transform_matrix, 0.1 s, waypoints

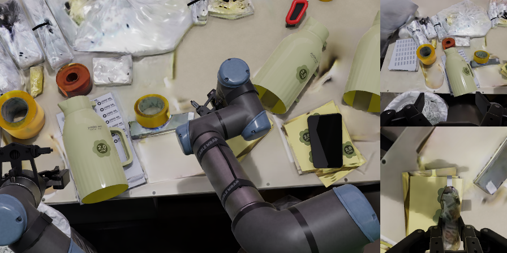R 596 -167 75, 0 0 -100, 74 68 0, 28. L 371 285 439, 50 4 -87, 2 -100 -4, 88. Camera 41 -20 1615, 33 -3 -94, -8 -100 0
right matrix: -0.677 0.736 -0.002 0.596 0.736 0.677 0.001 -0.167 0.002 -0.001 -1.000 0.075; gripper: 0.028
left matrix: 0.867 0.023 0.498 0.371 0.001 -0.999 0.044 0.285 0.498 -0.038 -0.866 0.439; gripper: 0.088

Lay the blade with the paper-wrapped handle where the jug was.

right matrix: -0.684 0.729 0.002 0.699 0.729 0.684 0.003 -0.158 0.001 0.004 -1.000 0.082; gripper: 0.000
